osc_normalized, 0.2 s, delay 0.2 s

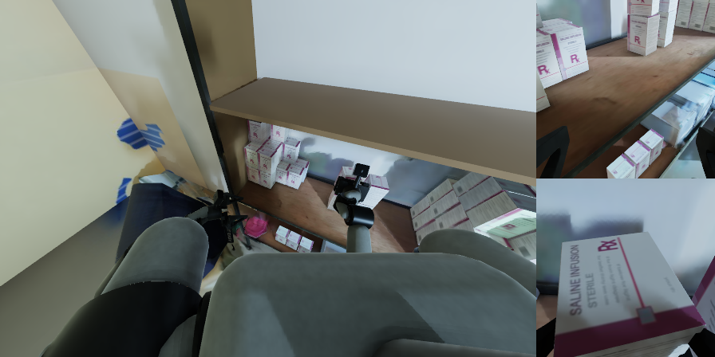R 496 -281 194, 88 -37 -31, -38 -92 1, 63. L 411 167 122, 30 -94 -15, -95 -30 0, 90. Base. Camera 65 62 657, 69 0 -72, 0 -100 0

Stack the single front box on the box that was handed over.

[0.001, 0.001, 0.003, 0.000, 0.000, 0.000, -0.91, 0.000, 0.000, 0.000, 0.000, 0.000, 0.000, -1.00, 0.000, 0.000, 0.000]
